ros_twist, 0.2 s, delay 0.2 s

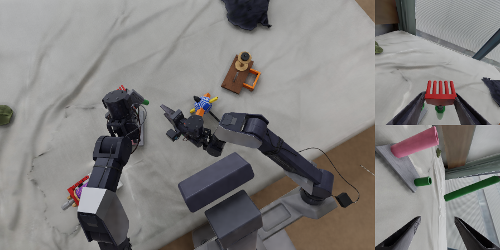R 490 -24 139, 91 30 -28, 30 -1 95, 60. L 555 81 313, 78 -11 -62, 13 -94 33, 44. Camera 222 29 1070, 19 -11 -98, -50 -87 0

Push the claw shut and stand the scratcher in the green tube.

right_twist: {linear: {x: 0.003, y: -0.002, z: 0.007}, angular: {x: 0.00, y: 0.00, z: 0.00}}
right_gripper: {position: 0.060}
left_twist: {linear: {x: 0.031, y: 0.019, z: -0.028}, angular: {x: 0.52, y: -0.04, z: -0.12}}
left_gripper: {position: 0.000}
